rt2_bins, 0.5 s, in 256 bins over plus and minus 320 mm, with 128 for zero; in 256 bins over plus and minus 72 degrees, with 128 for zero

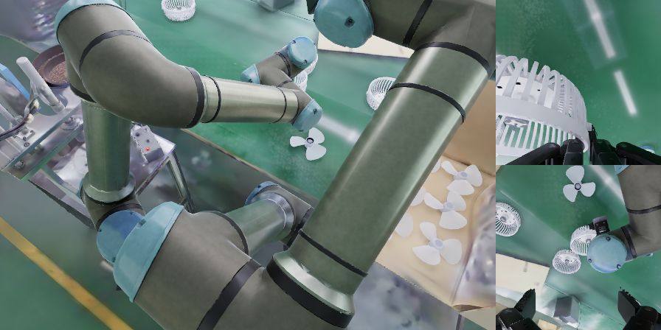R 379 -229 513, 60 -1 -80, -13 98 -11, 87. L 566 -107 129, 49 23 -84, -50 86 -5, 8. Camera -210 -40 864, 53 -1 -85, 0 -100 1

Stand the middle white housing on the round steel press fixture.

0 128 128 128 128 128 128 1 85 194 131 135 129 174 255
